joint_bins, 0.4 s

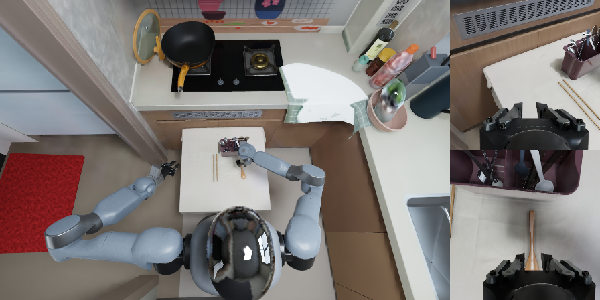R joints -8 63 -57 75 126 -41 59, 447 -106 69, 1 0 -100, 14 -99 0, 26. L joints 8 -7 67 -108 -71 3 -4, 437 300 215, 62 -35 -71, -49 -87 0, 23. Camera 64 31 1416, 35 -2 -94, -3 -100 1

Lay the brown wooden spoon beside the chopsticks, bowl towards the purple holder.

132 142 110 98 119 131 100 66 128 128 128 128 128 128 128 58
